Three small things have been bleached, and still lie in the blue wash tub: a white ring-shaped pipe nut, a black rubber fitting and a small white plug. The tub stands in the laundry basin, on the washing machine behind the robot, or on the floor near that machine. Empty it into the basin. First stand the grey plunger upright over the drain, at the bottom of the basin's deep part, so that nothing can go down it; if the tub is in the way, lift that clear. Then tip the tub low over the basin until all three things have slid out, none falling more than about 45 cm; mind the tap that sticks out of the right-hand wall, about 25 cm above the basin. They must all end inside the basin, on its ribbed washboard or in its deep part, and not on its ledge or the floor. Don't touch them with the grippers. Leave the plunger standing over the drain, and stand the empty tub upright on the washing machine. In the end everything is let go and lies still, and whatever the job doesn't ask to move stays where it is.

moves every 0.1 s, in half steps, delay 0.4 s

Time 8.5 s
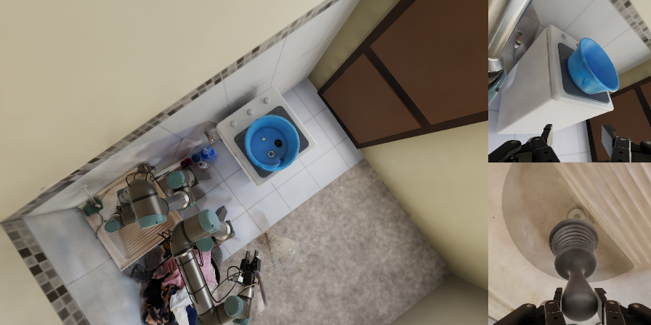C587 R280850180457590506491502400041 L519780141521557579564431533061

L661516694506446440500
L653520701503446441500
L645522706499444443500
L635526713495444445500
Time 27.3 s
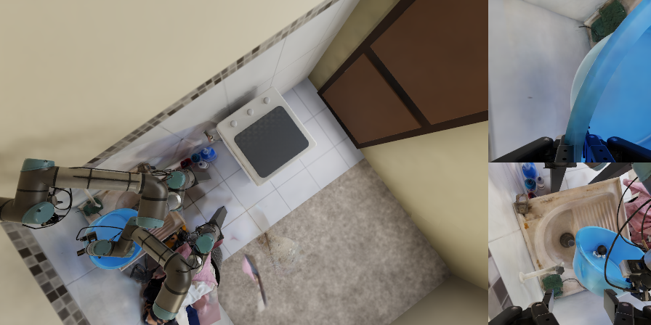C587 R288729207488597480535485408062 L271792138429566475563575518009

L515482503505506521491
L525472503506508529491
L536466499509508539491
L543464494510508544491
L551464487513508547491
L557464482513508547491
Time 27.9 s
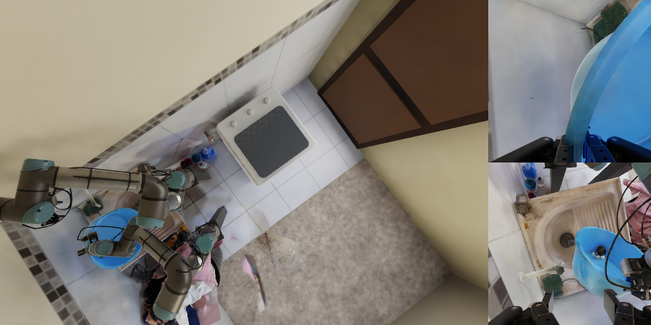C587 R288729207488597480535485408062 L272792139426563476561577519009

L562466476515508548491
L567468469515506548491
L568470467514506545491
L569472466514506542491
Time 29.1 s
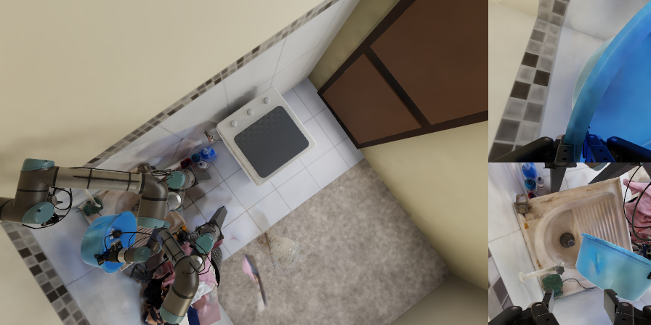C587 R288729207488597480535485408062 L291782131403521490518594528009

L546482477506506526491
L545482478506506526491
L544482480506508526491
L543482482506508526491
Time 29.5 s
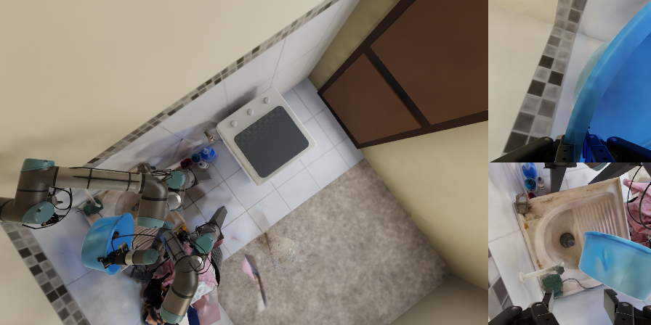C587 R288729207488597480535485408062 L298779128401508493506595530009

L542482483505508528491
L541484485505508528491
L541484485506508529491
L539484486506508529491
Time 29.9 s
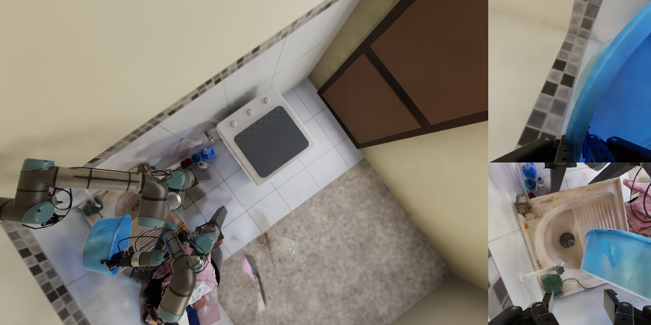C587 R288729207488597480535485408062 L303777125400498496497594533009

L541484488507510527491
L540486489507510527491
L539486491507510527491
L537488490507510527491
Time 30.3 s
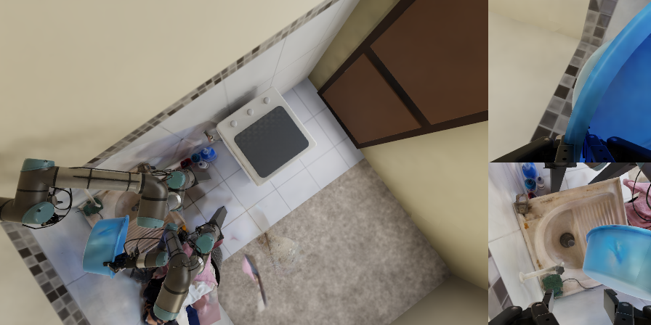C587 R288729207488597480535485408062 L308775124401488499488593535009

L536490491507510527491
L533492492507510527491
L529494494507508525491
L524496495505506521491
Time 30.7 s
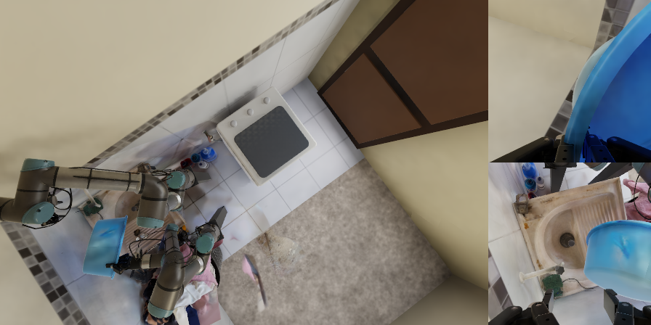C587 R288729207488597480535485408062 L313774122403475503478590539009

L518496496504504515491
L510498497501502508491
L506498499
hold
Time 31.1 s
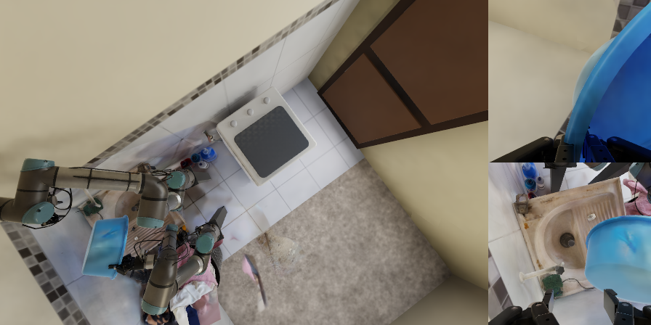C587 R288729207488597480535485408062 L317773122407465505470586542009

hold
hold
hold
hold
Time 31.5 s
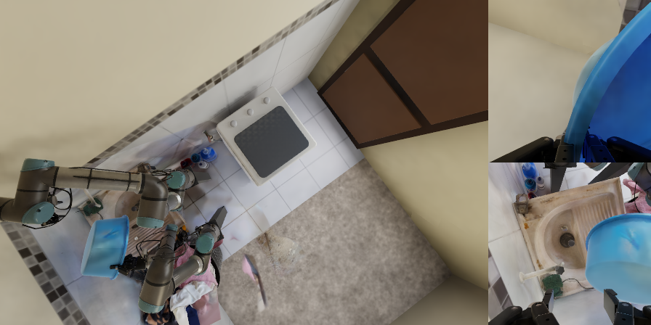C587 R288729207488597480535485408062 L318773121408461506467584543009

hold
hold
hold
L500492497499500494491
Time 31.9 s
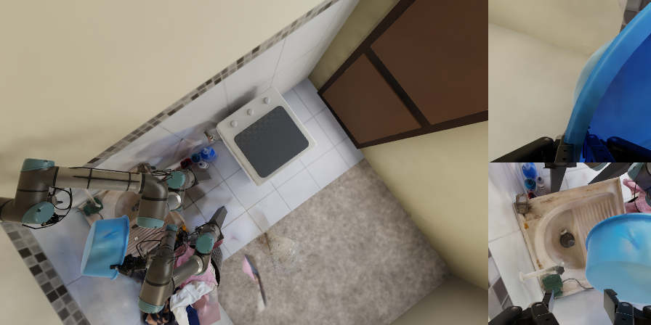C587 R288729207488597480535485408062 L318773121408461506467584543009

L500486493497500490491
L502472487493500483491
L506462482490500473491
L510458475487500466491
L515456472486500461491
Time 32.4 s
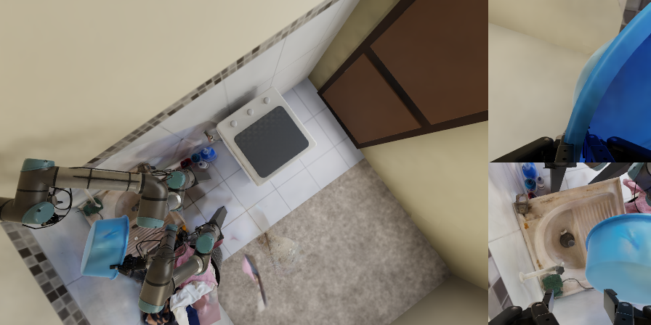C587 R288729207488597480535485408062 L318772121408462506468585543009

L521456468486498458491
L525458466484498457491
L528460464484498457491
L534460463484498457491
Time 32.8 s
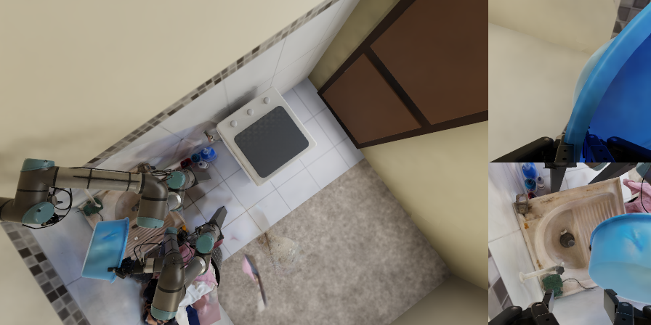C587 R288729207488597480535485408062 L318768119405471507476589539009

L540458462484498457491
L546456459486496455491
L554454455486496455491
L563452454486496455491
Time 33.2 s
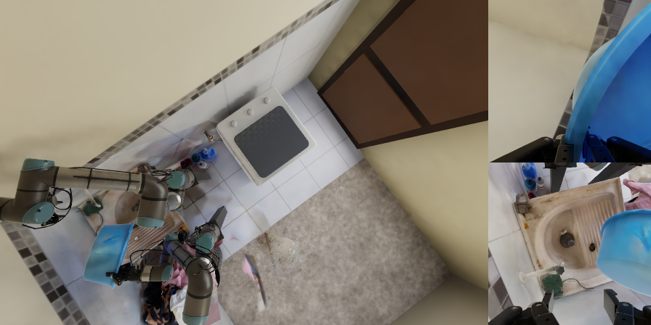C587 R288729207488597480535485408062 L320763115401491508494594533009

L575450448487494453491
L584448445487494453491
L602446438488492452491
L612444433489492450491
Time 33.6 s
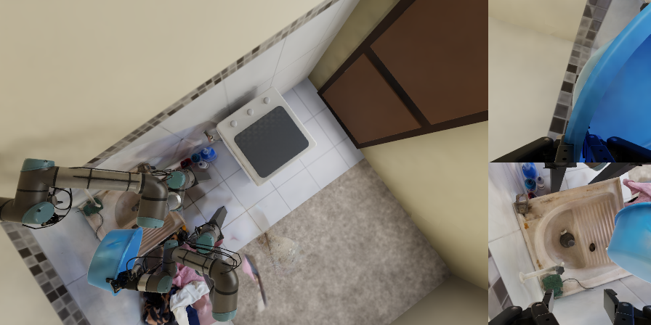C587 R288729207488597480535485408062 L325758111401508506510596527009

L631440427490488449491
L648438421490488449491
L666436417491484447491
L678434414491482447491
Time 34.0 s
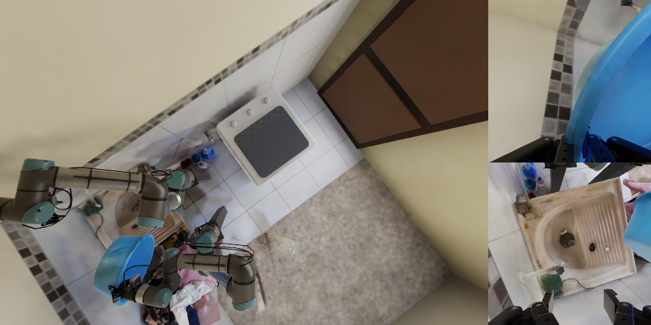C587 R288729207488597480535485408062 L334752104404528503528594522009

L691434413493480448491
L700436414495478449491
L708438416496476450491
L714440418496474450491
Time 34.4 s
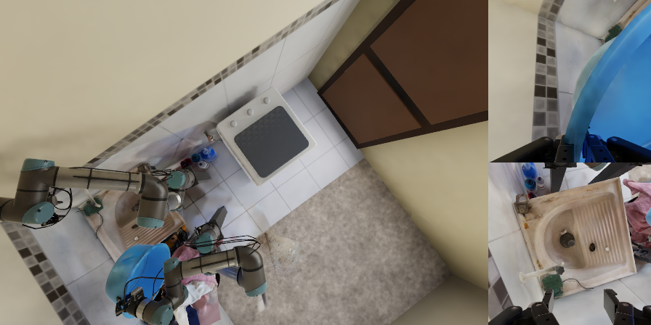C587 R288729207488597480535485408062 L352744093414550495548585520009

L721444422501472451491
L726446426502470452491
L734450435507468453491
L740454441508466454491
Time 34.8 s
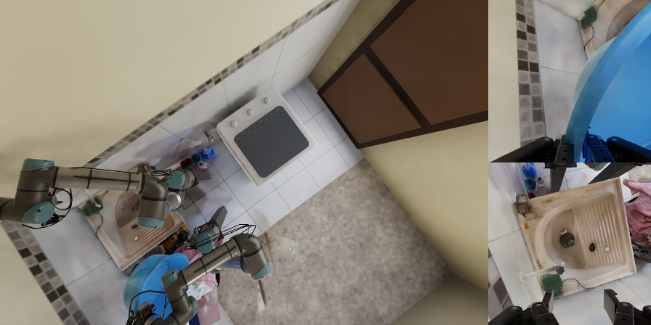C587 R288729207488597480535485408062 L376736082427567486563574523009

L746462453513464455491
L751468463517460456491
L754478479522458459491
L757484493525454461491
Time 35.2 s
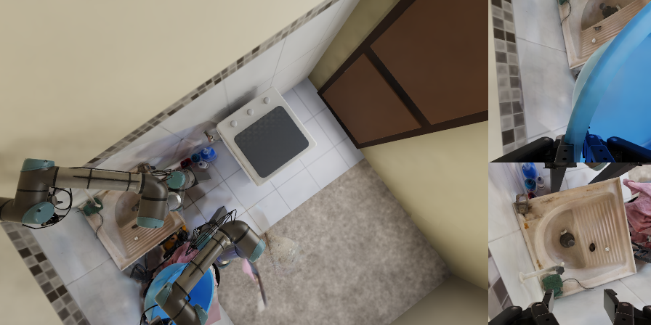C587 R288729207488597480535485408062 L404730072444580478573560532009

L757492513528450464491
L758500528529448467491
L755508550529444469491
L750514567530442472491
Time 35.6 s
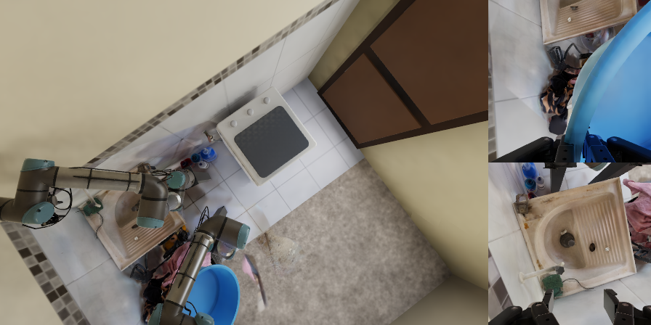C587 R288729207488597480535485408062 L434726068464590476576543549009

L743522591529440477491
L734528609528440478491
L722536630528440481491
L711542645527440483491
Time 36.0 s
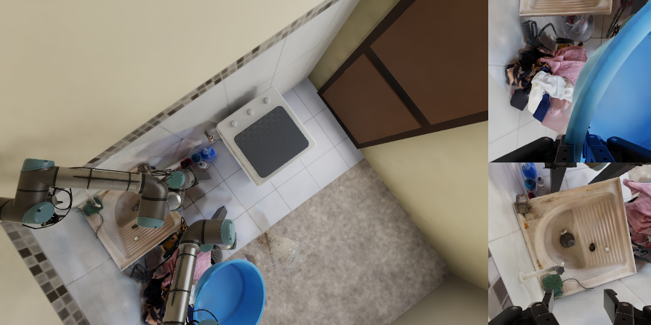C587 R288729207488597480535485408062 L464726071482596481568526569009

L698550660528440485491
L688556670527440487491
L677562682525442489491
L667566689526444491491
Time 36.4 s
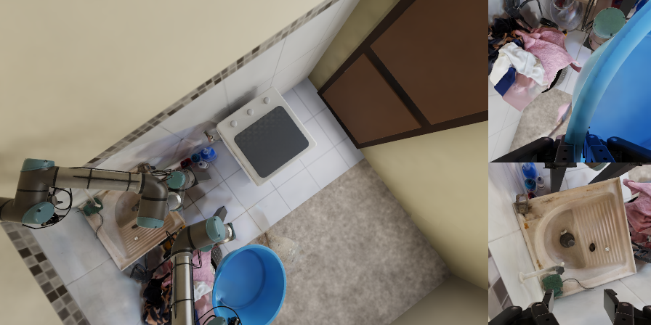C587 R288729207488597480535485408062 L492729083495599489550512586009

L657570697524446495491
L649572701522446496491
L640576707520448497491
L632578711520450497491
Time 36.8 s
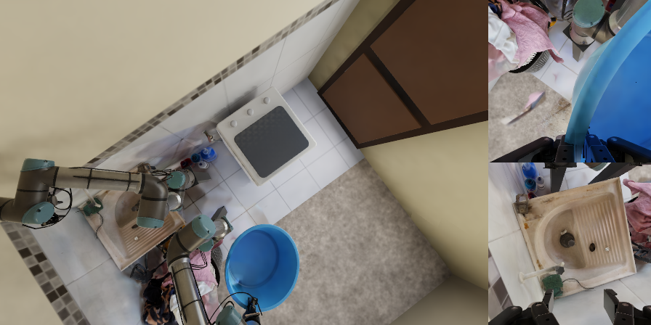C587 R288729207488597480535485408062 L512735101501600498530502595009

L623582716518452498491
L618584720517452497491
L608586723517454497491
L604588725514456498491
